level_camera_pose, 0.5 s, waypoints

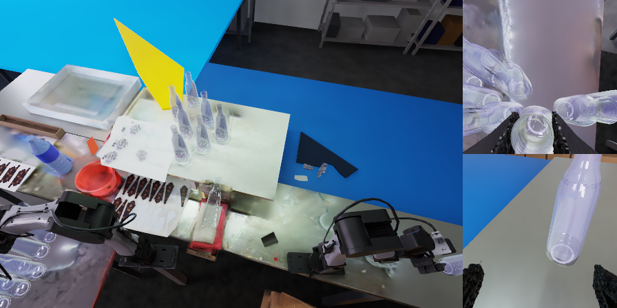R 677 855 192, 94 35 6, 7 0 -100, 94. L -748 787 211, -65 76 2, 4 0 100, 30. Camera 960, -1 82 57, 100 1 0
R669714298594535506507500400094 L313697303435576502504500600030

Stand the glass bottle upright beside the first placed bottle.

R654711312590537524526500404094 L314668304431572503504500600000
